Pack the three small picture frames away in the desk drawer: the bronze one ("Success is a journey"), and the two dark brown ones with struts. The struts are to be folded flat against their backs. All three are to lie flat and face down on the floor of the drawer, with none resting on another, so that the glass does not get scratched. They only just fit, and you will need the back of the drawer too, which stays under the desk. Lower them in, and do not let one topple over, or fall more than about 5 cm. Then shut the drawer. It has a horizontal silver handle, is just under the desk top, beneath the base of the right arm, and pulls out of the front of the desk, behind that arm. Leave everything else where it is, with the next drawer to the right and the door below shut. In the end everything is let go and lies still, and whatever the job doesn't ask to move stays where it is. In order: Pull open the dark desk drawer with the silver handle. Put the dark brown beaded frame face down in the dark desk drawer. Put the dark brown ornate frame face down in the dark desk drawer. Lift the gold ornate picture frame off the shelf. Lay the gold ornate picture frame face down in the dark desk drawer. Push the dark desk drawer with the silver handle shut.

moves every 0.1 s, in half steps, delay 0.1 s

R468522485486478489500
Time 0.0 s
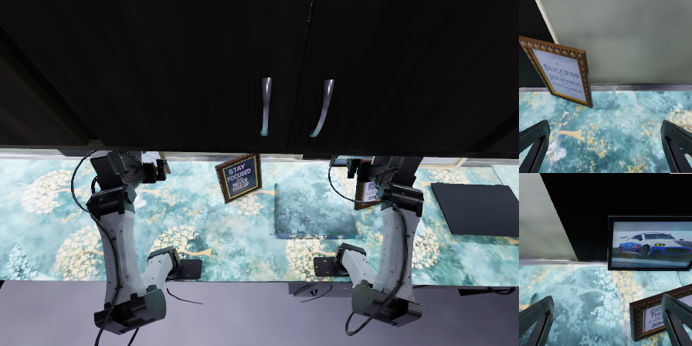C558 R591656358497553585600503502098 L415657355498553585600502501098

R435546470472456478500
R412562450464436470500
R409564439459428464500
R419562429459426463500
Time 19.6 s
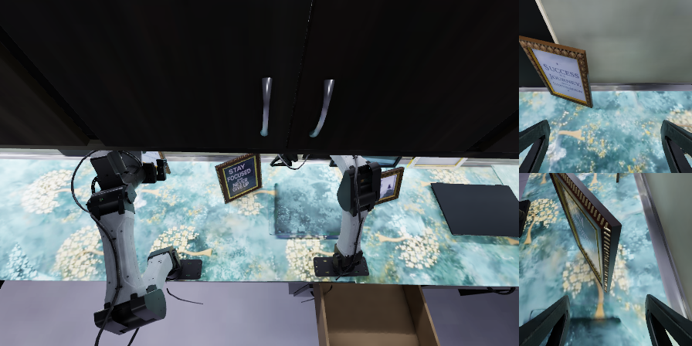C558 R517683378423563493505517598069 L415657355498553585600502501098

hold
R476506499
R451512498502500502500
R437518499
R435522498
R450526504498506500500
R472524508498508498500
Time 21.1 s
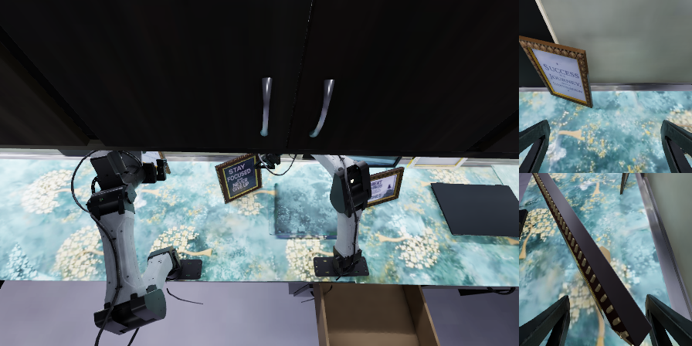C558 R500685377421561493504516599069 L415657355498553585600502501098

R492520500
R496520501
R500518500
R500518500
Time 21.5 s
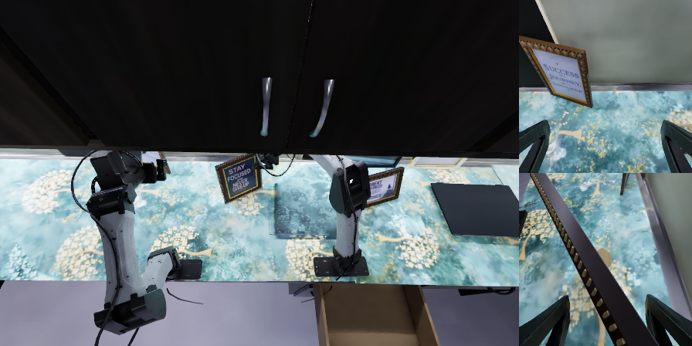C558 R499686377421561493504516599069 L415657355498553585600502501098

R500516500
R498512500
R498506500
hold
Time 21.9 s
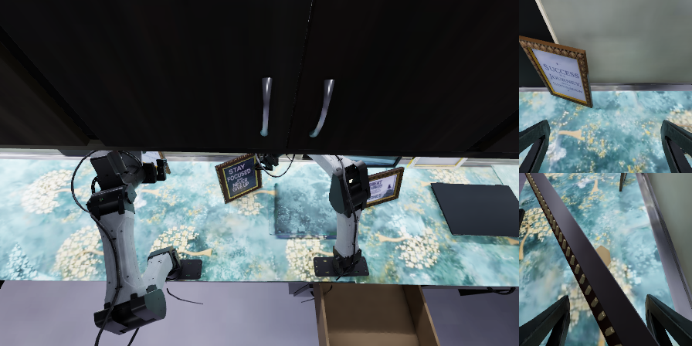C558 R499688377422562493505517598069 L415657355498553585600502501098

hold
hold
hold
hold
R500500500500498500460
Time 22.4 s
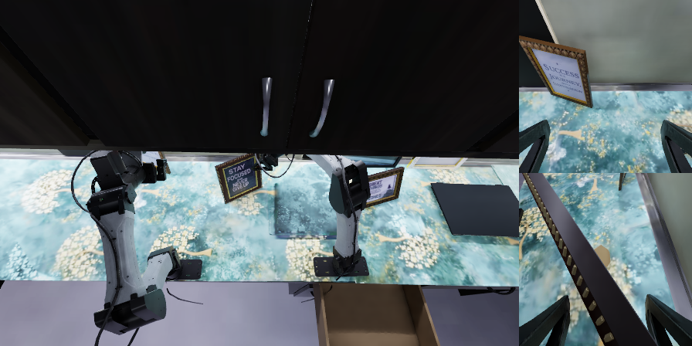C558 R499688377422563494506517598069 L415657355498553585600502501098

R500500500500498500460
R500498500500500500460
R500500500500500500468
R501500506504500499475
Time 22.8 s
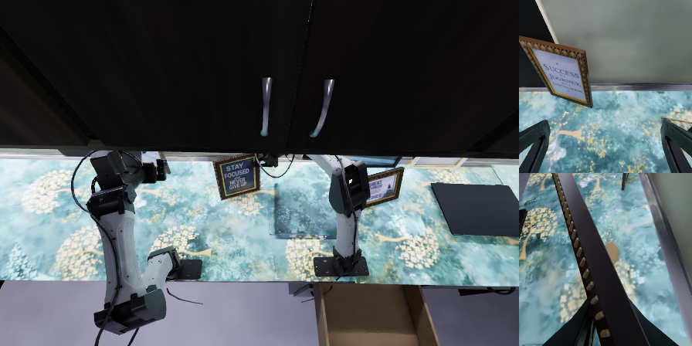C558 R498688376422562492504518598020 L415657355498553585600502501098

R506500510504502499486
R507500508502502498486
R507500508502502498486
R505474495506500499490
R505448485509500498490
R503432478527498500490
